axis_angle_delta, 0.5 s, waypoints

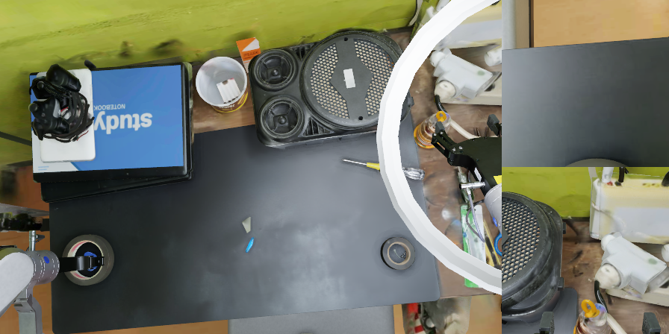R 462 -239 193, 80 10 -60, 12 -99 -1, 69. L 239 448 30, 0 0 -100, -8 100 0, 34. Camera 301 0 856, 15 13 -98, 1 -99 -13

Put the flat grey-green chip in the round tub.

left position: 3.1 -7.2 4.3; rotation: 0.38 -0.75 -0.54 0.4; gripper: 2.9
